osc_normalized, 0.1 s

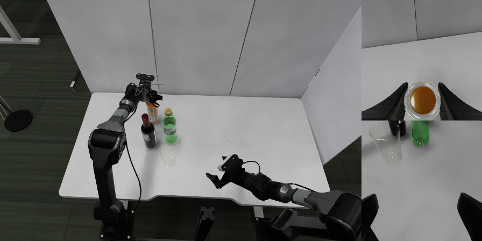R 208 -79 136, 54 61 -58, 75 -66 0, 94. L 528 231 178, 60 -9 -80, -15 -99 0, 34. Camera -179 37 1024, 56 4 -82, 6 -100 -1

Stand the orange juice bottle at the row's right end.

[0.000, 0.000, 0.000, 0.000, 0.000, 0.000, -0.91, 0.000, 0.000, -0.002, 0.000, 0.000, 0.000, 0.71]
